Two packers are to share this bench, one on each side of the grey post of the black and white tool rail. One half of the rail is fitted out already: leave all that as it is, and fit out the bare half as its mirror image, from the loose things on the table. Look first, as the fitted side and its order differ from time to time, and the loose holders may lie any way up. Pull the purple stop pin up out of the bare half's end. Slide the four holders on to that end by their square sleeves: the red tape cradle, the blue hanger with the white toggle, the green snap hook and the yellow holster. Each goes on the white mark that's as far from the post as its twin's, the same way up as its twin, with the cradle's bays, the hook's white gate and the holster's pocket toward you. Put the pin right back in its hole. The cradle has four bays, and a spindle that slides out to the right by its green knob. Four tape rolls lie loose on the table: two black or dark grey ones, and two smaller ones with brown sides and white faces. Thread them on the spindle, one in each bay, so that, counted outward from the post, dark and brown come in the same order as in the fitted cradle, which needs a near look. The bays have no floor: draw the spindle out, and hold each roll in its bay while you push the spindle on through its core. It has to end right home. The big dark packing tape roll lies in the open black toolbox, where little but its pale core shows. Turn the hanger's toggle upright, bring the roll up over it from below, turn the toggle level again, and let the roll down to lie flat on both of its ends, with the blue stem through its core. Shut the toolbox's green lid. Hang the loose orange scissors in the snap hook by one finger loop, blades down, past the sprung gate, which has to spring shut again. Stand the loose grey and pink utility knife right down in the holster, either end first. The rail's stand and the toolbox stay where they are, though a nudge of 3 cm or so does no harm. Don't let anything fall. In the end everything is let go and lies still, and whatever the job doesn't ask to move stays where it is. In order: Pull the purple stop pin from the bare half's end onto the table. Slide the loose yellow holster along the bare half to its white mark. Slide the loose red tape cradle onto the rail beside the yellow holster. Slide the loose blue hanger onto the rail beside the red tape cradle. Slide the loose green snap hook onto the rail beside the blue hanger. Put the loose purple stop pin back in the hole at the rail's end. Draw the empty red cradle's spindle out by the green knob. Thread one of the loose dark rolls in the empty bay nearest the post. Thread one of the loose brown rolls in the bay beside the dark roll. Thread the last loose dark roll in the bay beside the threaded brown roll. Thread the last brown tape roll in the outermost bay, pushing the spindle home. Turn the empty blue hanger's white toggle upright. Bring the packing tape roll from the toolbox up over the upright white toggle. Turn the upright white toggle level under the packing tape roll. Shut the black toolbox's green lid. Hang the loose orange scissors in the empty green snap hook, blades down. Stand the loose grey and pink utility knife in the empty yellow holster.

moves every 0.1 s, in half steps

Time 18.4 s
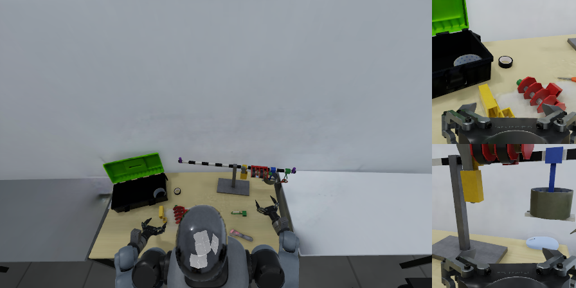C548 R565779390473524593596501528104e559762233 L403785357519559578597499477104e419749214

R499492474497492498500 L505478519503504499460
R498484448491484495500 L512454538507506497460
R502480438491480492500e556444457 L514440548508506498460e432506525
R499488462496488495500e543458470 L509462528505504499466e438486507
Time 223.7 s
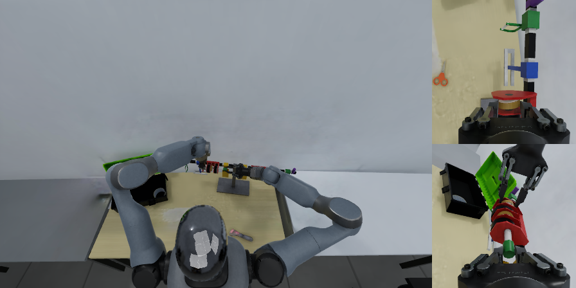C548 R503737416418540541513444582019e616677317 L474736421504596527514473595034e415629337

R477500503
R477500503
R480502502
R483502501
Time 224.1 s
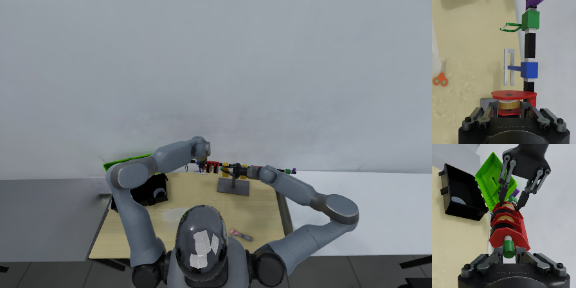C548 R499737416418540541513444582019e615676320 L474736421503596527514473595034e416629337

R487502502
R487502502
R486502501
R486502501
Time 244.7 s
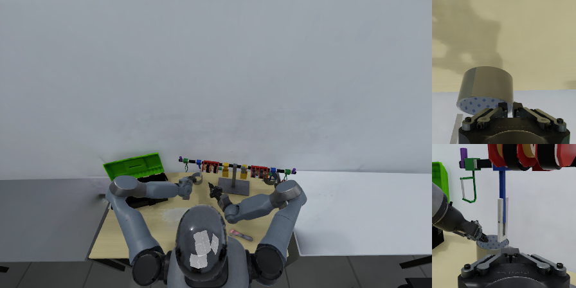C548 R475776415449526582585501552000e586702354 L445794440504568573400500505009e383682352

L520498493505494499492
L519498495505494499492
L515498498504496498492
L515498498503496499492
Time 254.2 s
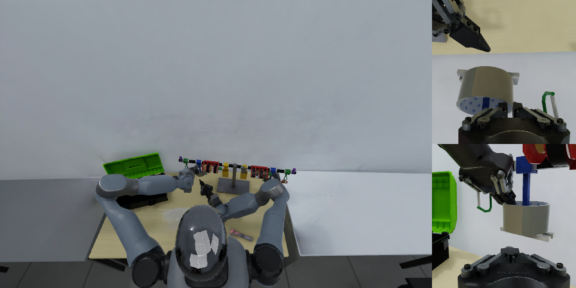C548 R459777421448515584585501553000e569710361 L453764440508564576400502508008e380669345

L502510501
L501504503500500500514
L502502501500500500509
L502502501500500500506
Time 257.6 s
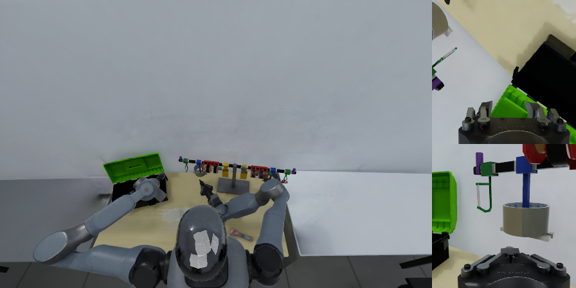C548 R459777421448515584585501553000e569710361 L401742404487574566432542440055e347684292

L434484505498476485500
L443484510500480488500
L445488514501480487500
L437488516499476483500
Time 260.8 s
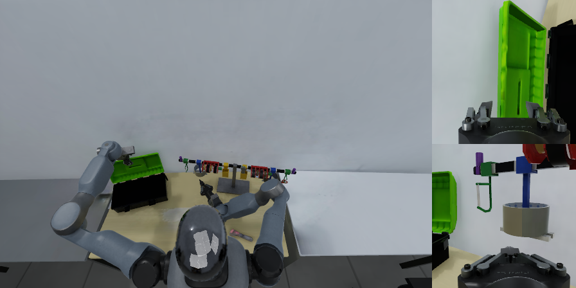C548 R459777421448515584585501553000e569710361 L349739439487586549522551417055e354673313

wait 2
L499520509
L496540519
L493552519
L491550518
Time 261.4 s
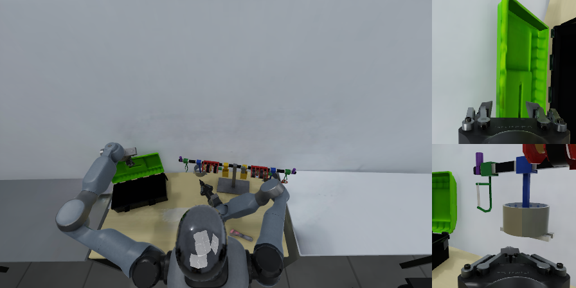C548 R459777421448515584585501553000e569710361 L349746443487586549522551417055e355675315

L502524480502500501500
L510500443506500501500
L515492451
L525500450504502500500
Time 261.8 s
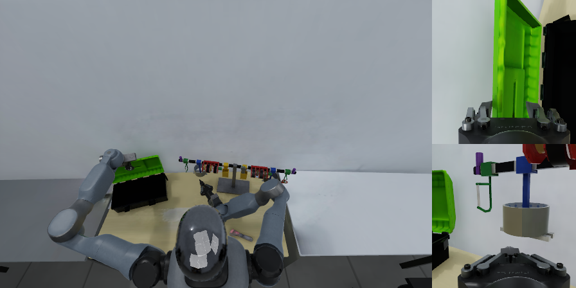C548 R459777421448515584585501553000e569710361 L349747436486584552522554419055e352678308

L525502438506500501500
L523504451
L524508452504504500500
L522510439506502501500
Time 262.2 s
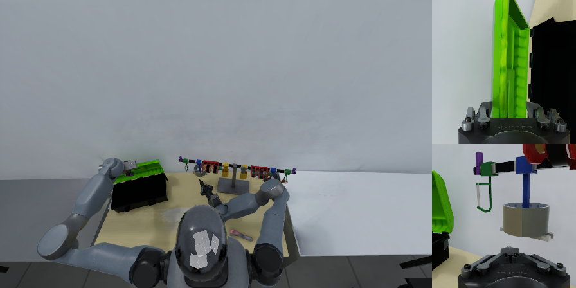C548 R459777421448515584585501553000e569710361 L352747426485582556521557421055e348683296

L521512450
L525516454510502503500
L518522446519502507500
L524524452515502502500
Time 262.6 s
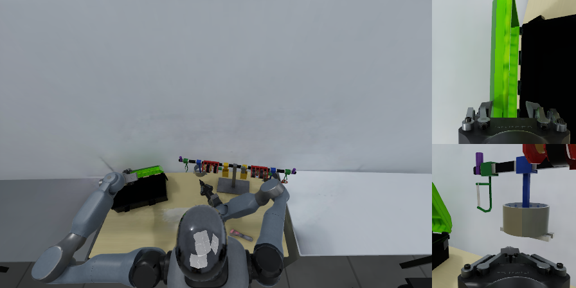C548 R459777421448515584585501553000e569710361 L355752414483576563520565427055e346696279

L528526456517502503500
L521532452526502506500
L522538455517502503500
L526536460519502504500
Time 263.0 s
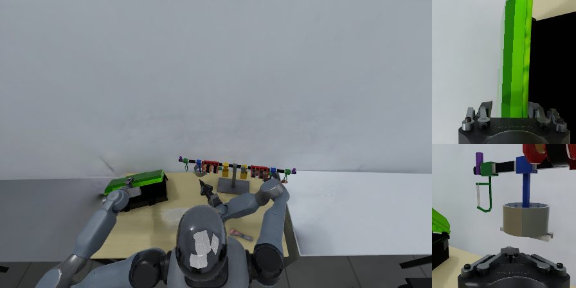C548 R459777421448515584585501553000e569710361 L357757406480564574517577438055e349707263

L519536460528502507500
L520544458515502502500
L520542466517502503500
L517544468528500507500
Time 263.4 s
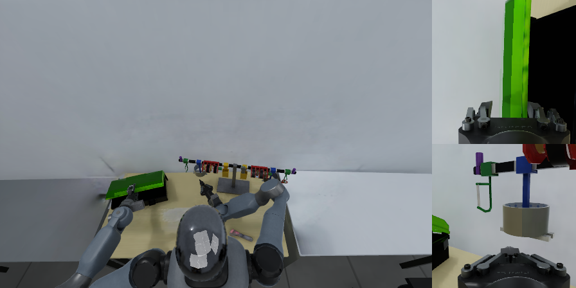C548 R459777421448515584585501553000e569710361 L359765399477549584513587453055e355714249

L516552465515500502500e533540448
L516548473512502503500e534540459
L512544477520500505500
L508550475511500502500
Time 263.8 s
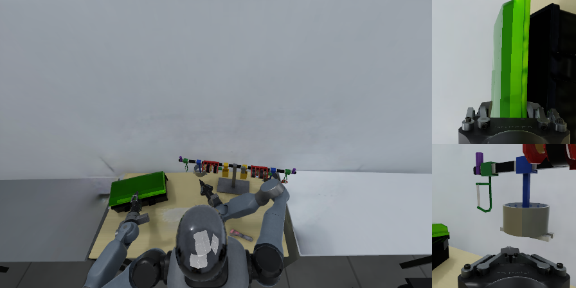C548 R459777421448515584585501553000e569710361 L362775393476538589510592463055e361721240

L503532488
L502518497
L500522496e514524492
L500522496e517528491
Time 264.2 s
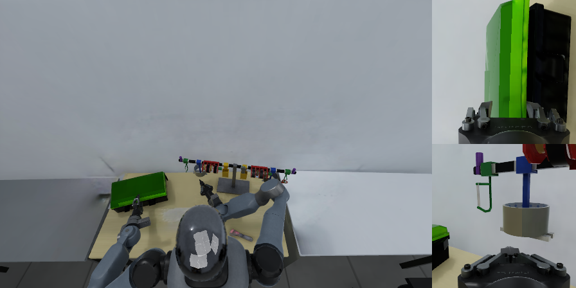C548 R459777421448515584585501553000e569710361 L362781391477538590509593463055e363724238

L504512481
L508500475
L511496474
L508496486
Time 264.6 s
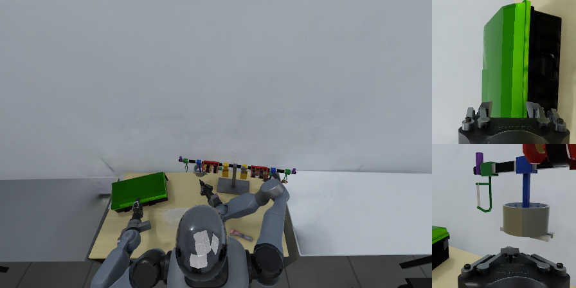C548 R459777421448515584585501553000e569710361 L363782387476538590510593464055e366724233

L507498488e518510481
L506496485e522510478
L505496487
L506496490
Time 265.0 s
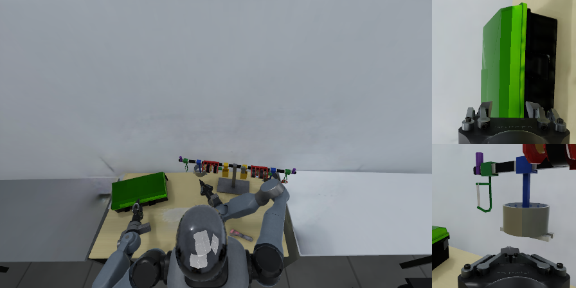C548 R459777421448515584585501553000e569710361 L364782384476538590510593464055e369725230

L506498490
L507498488
L505498487
L504498493e514508488
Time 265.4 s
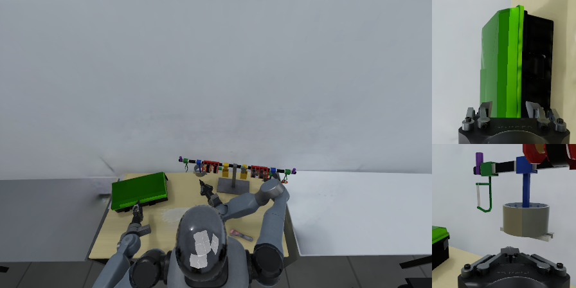C548 R459777421448515584585501553000e569710361 L364782382476538590510593464055e370724228

L503496499e511510493
L503496502
L503496502
L503496502
L503496502
L503496502
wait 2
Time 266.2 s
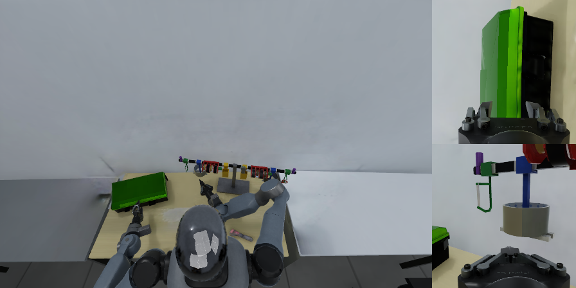C548 R459777421448515584585501553000e570710361 L365782381476537590510593464055e372725227

hold
hold
hold
R531500500 L517504494494508499486
R560502501 L534508490488516500486
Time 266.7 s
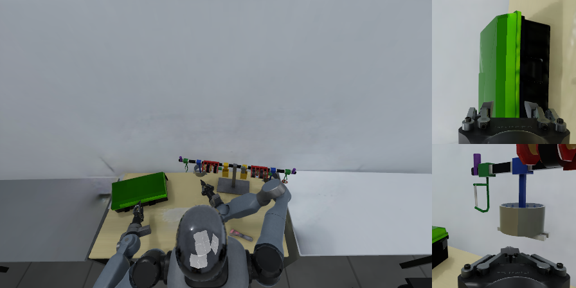C548 R463777421448514584585501553000e572709360 L367782381480540589509592461048e371724227

R575502503 L542508488486520501491
R542500500 L528506491491514499500
R542498500502502501500 L530506497491512499500
R557498499 L543512498486516501500
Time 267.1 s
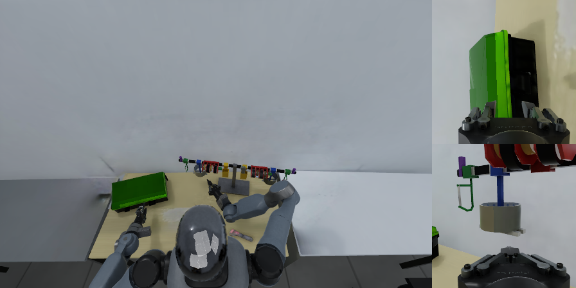C548 R473776421448514584585501552000e580707357 L373784379488547588505588454042e369719227

R575504503 L553508501483518501500
R544500501e542500472 L533506499490512501500
R544498501e542502469 L537504504490512501500
R557500499 L550514506483514501500
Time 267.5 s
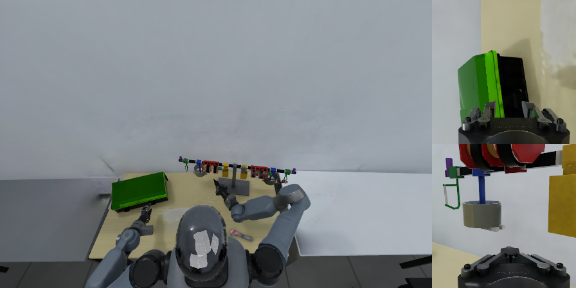C548 R486777422448514585585501552000e591706350 L384787379498557582498582443042e363715233

R575502503 L562506514484516504500
R544498501 L539504509490510501500
R515498502 L545504511488510500500
R498498499e507510492 L559512514482512503500
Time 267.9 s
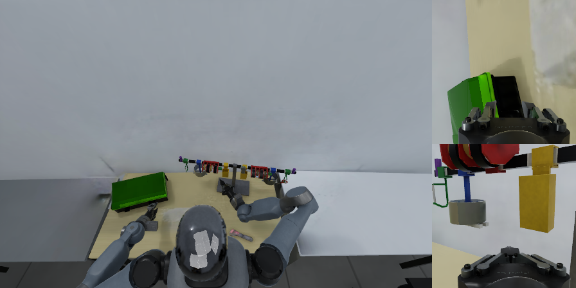C548 R494777422449514585586500552000e596704346 L392788381503565576493576436042e357713242

Re508512491 L573506522484516504500
L544504512489510503500
L541506513489508503500
L558512516484508504500
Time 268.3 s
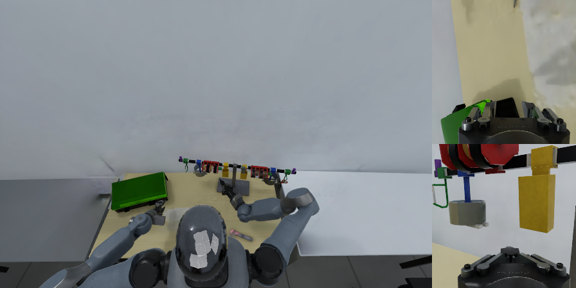C548 R494777422449514585586501552000e597705345 L406791384508574567486567428042e349704265

L566508523483512506500
L539504516488508504500e492390638
L532506517489506507500
L554512516483508506500
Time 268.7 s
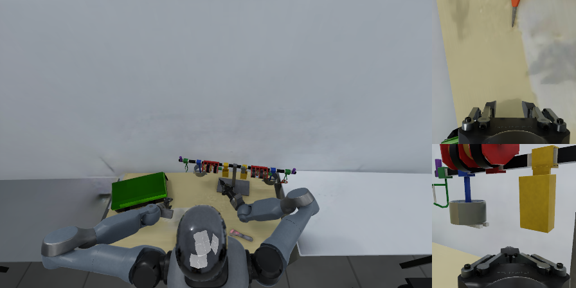C548 R494777422449514585586501552000e597705345 L415792386509580559481560422042e347684293

L567510521481512508500
L540510515488506504500
L540510515488504504500
L557514510481504505500
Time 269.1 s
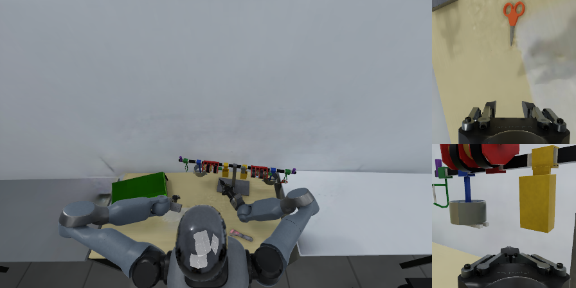C548 R494777422449514585586501552000e597705345 L428794389509588547474548416042e357673318

L569508520483506506500
L540508515489504503500e552468568
L542508511487504502500e560466564
L555508509481502508500
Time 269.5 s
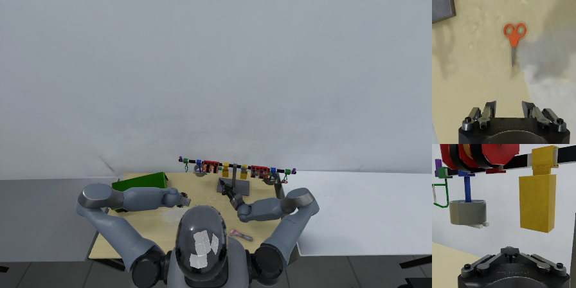C548 R494777422449514585586501552000e597705345 L439796390507593535470536412042e370667334

L571506514480504507500
L543506509486504503500
L544504505486502503500e567474544
L555508491479500504500e588468552
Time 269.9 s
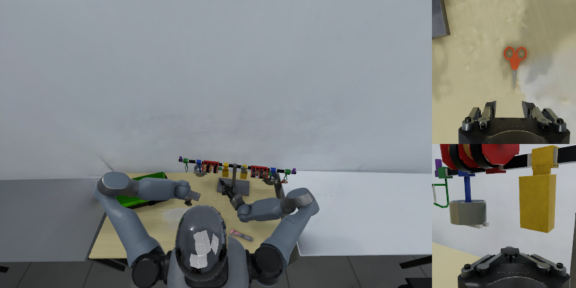C548 R494777422449514585586501552000e597705345 L449797390505597524468524408042e382664345

L555502502484504504500
L534502506489502503500
L528502496489500503500
L524504487489500503500e557476518
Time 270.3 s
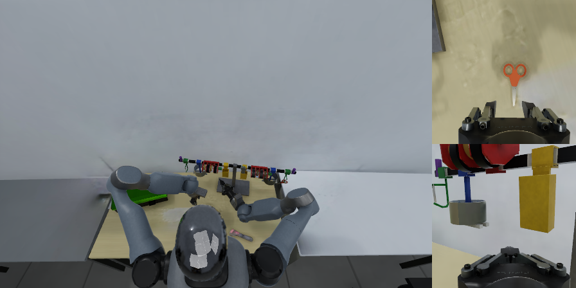C548 R494777422449514585586501552000e597705345 L457797388503599513466513407042e394661352

L523502488490500501500e561470515
L514498497493500503500
L511500497493500503500
L512500496495500501500
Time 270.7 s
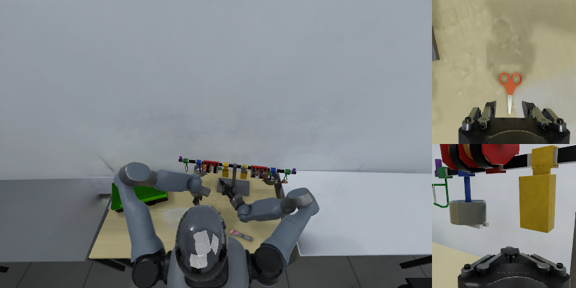C548 R494777422449514585586501552000e597705345 L461797385501600506466506406042e403657354

L512502496496500500500e532486505
L513502494496500500500e536484505
L509500501496500502500
L508500498
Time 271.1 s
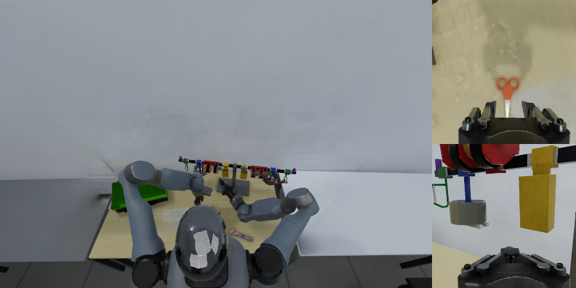C548 R494777422449514585586501552000e597705345 L463798384500600502466502406042e408655355

L507500500
L503502499
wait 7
L499530502498500499500
L498560503
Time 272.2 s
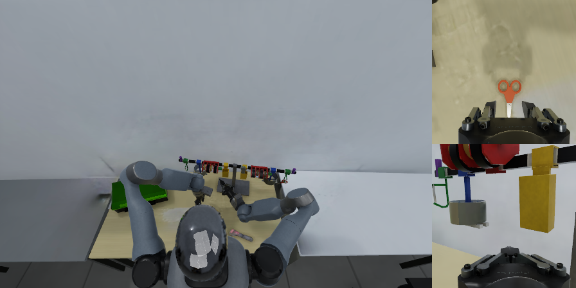C548 R494777422449514585586501552000e597705345 L464802384501600502466502406042e409657357

L493546500
L497524501
L500520504
L501528498
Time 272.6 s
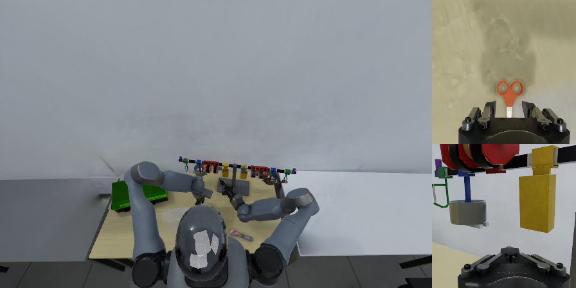C548 R494777422449514585586501552000e597705345 L463808384501600501466502406042e410662359

L498528499
L498516499499500502460
L497504501499500502460
L499500502500500500470
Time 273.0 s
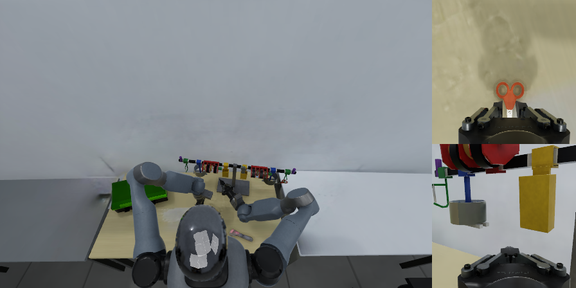C548 R494777422449514585586501552000e597705345 L463811384500600501466501406021e411664360

L499500502500500500479
L500500500500500500479
L500500500500500500479
L498478499
L498454499
L501442503
